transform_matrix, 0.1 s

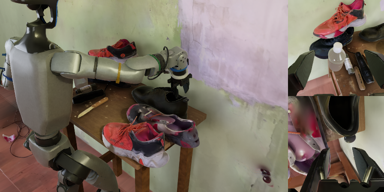R 359 -301 151, 21 0 -98, 94 -28 20, 39. L 230 269 212, 87 -40 -29, -40 -91 7, 82. Camera -494 -844 785, 64 54 -54, 65 -76 0
right matrix: 0.271 0.940 0.209 0.359 0.961 -0.278 0.003 -0.301 0.061 0.200 -0.978 0.151; gripper: 0.039
left matrix: 0.290 -0.400 0.869 0.230 -0.051 -0.914 -0.404 0.269 0.956 0.073 -0.286 0.212; gripper: 0.082

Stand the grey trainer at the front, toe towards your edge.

right matrix: 0.516 0.810 0.278 0.349 0.841 -0.541 0.015 -0.330 0.163 0.226 -0.960 0.158; gripper: 0.041
left matrix: 0.290 -0.401 0.869 0.230 -0.051 -0.913 -0.404 0.269 0.956 0.072 -0.285 0.212
